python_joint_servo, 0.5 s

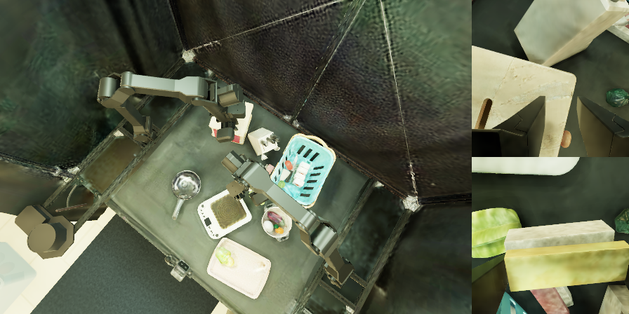R joints 5 130 118 -75 6 -74, 84 -16 83, 12 4 -99, 40 91 9, 73. L joints 19 91 76 -48 7 1, 213 140 159, 18 -44 -88, -84 -53 10, 22. Camera -68 -57 971, 22 15 -96, 58 -82 0
right.servo_j([0.083, 2.265, 2.054, -1.301, 0.113, -1.296])
right.gripper.move(0.073)
left.servo_j([0.328, 1.585, 1.330, -0.834, 0.123, 0.019])
left.gripper.move(0.022)

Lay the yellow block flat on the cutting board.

right.servo_j([0.390, 1.904, 1.569, -1.186, 0.101, -1.770])
right.gripper.move(0.063)
left.servo_j([-0.105, 1.690, 0.985, 0.000, -0.253, -0.100])
left.gripper.move(0.086)
